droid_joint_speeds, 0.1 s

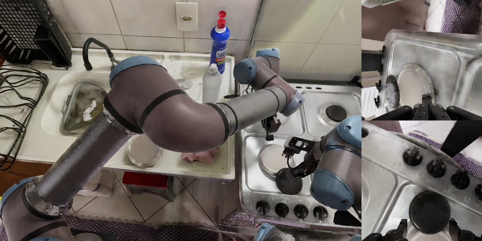R joints 62 -95 149 -143 -90 -54, 317 -327 85, -1 0 -100, -45 89 0, 65. L joints 42 -27 54 -92 -128 37, 464 -256 35, -68 -18 -71, 69 18 -71, 0. Camera 77 -1 835, 47 10 -88, 11 -99 -5

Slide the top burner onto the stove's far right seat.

[0.00, 0.00, -0.01, 0.00, 0.00, 0.00, 0.25, 0.00, 0.00, 0.00, 0.01, 0.00, 0.00, 1.00]
